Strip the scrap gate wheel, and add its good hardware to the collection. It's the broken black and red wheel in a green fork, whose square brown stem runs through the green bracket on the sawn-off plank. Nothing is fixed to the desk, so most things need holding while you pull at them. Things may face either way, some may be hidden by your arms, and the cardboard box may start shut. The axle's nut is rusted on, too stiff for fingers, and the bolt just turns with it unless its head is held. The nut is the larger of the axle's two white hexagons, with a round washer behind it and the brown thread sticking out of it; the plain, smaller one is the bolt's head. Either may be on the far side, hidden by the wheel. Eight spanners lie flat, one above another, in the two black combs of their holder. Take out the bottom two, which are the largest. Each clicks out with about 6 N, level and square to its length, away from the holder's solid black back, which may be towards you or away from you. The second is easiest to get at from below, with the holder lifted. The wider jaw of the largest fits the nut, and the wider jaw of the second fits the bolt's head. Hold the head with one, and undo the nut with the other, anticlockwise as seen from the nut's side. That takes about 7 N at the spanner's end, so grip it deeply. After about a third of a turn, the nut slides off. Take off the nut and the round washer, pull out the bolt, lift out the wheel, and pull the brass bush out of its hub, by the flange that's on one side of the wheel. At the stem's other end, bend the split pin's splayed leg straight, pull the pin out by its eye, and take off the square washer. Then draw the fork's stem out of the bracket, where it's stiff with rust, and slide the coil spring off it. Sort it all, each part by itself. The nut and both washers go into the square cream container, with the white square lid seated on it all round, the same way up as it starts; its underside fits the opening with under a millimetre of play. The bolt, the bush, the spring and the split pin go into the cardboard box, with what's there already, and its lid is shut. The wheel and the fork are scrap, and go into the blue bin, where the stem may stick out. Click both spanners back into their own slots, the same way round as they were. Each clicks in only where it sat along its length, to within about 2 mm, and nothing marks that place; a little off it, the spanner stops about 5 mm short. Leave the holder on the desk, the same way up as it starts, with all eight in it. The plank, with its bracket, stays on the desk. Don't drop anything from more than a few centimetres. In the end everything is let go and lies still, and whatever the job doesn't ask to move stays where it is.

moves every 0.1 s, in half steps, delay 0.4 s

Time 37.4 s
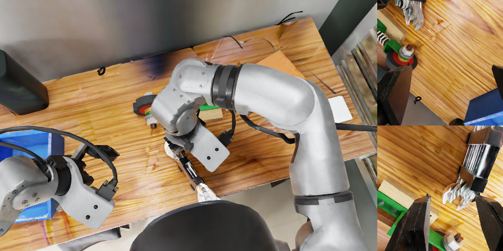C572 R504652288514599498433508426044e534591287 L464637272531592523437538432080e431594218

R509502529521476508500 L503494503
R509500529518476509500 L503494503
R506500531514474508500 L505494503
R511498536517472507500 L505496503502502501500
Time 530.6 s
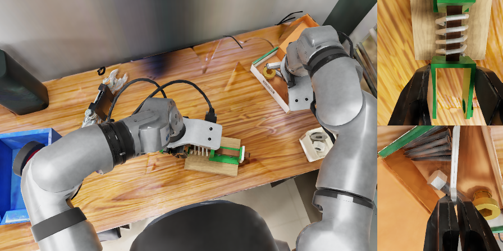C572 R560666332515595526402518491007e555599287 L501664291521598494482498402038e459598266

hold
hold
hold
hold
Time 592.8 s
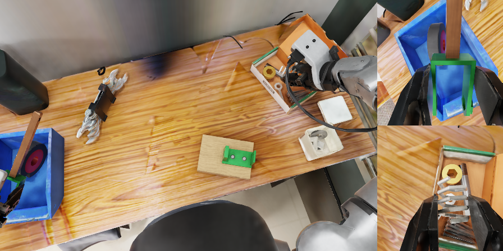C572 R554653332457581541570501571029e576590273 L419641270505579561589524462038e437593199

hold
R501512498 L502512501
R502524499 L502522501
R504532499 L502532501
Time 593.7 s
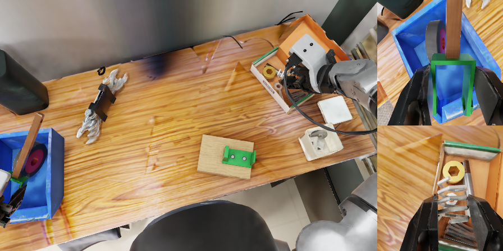C572 R554657331457581540570502572029e575592274 L419644270504578562590524463038e437593200

R504516501 L504524501
R504514501 L504522499
R504512501 L504520499
R506510500 L504520499
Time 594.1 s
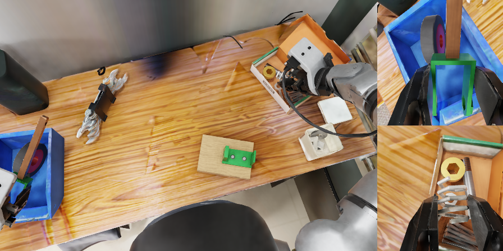C572 R554660332456580541570502572029e575594276 L419648271504578562589525463038e436593201

R506510500e507514496 L504518501
R504510499e507514496 L502518499
R504504501 L502514499
R507500504 L502514499
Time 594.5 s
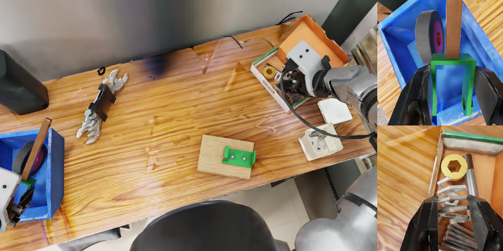C572 R554662332456580541570502572029e574596276 L419651271504579562589525463038e436593202

R509506498 L504514501
R509508498 L504514499
R507506498 L504514499
R506506500 L502514499
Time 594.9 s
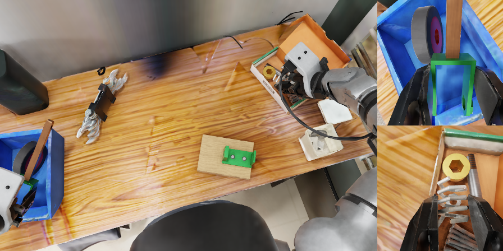C572 R554664332455580541570503571029e575598276 L419653271504579562589525463038e435594203

R507506498 L504516499
R507508498 L502516499
R505508497 L504516499
R504506499 L504514499
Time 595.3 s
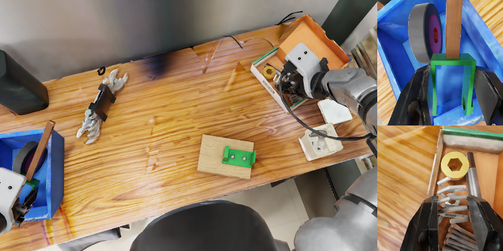C572 R554664332456580541570502571029e575599276 L419655271504579562589525463038e435594204

R504504499 L505510497
R507502498 L503508497
R507502498 L502506499
R507502498 L502504499
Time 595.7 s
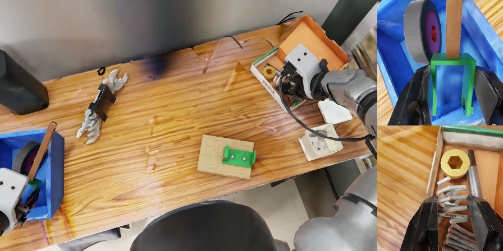C572 R554665332456580541570502571029e575599276 L419657271504579562589525462038e434594205

R507502498 L504504499
R507504498 L504504499
R507502498 L504504499
R507502498 L505504497
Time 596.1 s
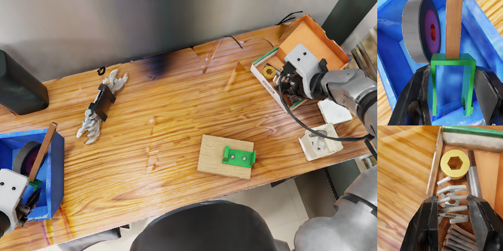C572 R554665332456580541570502571029e574599276 L419657271504578562589525463038e434594205

R505502497 L504504499
R505502497 L504504499
R505502497 L505504497
R505502497 L504504499
R505502497 L504504499
R505502497 L504504499
R505502497 L504504499
R505502497 L505504497
R505502497 L505504497
R505502497 L504502499
R505502497 L502502499
R505502497 L502502499
R503502497 L502502499
L504502499
L504502499
L504502499
L502502499
R502500499500500500514 L502502499500500500514
R502502501498500499506 L502502499500500500508
L502502499500500500507
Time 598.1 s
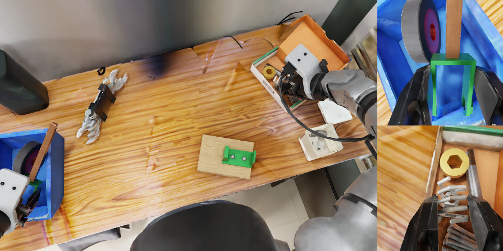C572 R554665332456580541570502571029e575599276 L419658271504579562589525462038e434594206

hold
hold
hold
hold
hold
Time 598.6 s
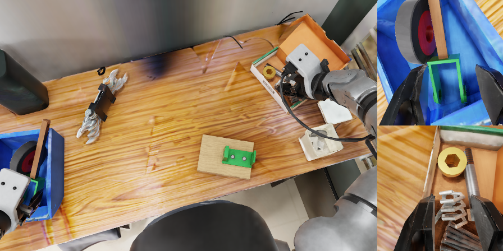C572 R555665332457580541570501571035e575599276 L419658271504578562589525463046e434594206

hold
hold
hold
R501484496507514504500 L500474500
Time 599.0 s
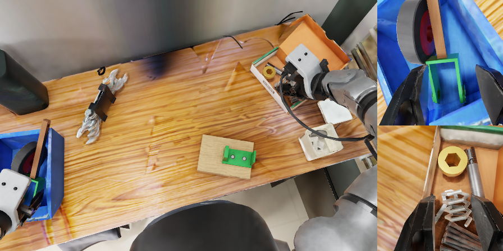C572 R555666332457580541570502571035e575599276 L420658271504579562589525462046e434594205

R503470490514530510500 L500448500
R497468487515532512500 L499440502
R488474493515526514500 L502450507
R486480496513520512500 L501460504
R493480496513522512500 L501460504
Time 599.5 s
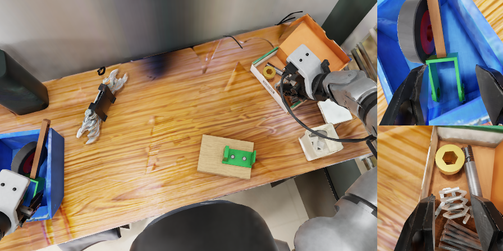C572 R557665332459580544574500568035e575598275 L419656270504579562590524463046e434594204

R495486497508514508500 L501472504
R502480492511520511500 L501474504
R512476485517530515500 L499474504
R518476480516528517516 L498476506
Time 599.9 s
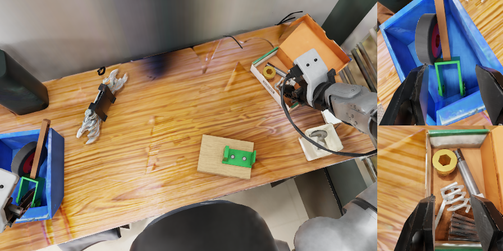C572 R557661330463574556584500555035e580595270 L420648270505579562590523463046e436593201

R515482481512516518516 L498486506
R519488482508508515510 L499492504
R524494480505508512500 L501494504
R524492480505508512500 L499494504
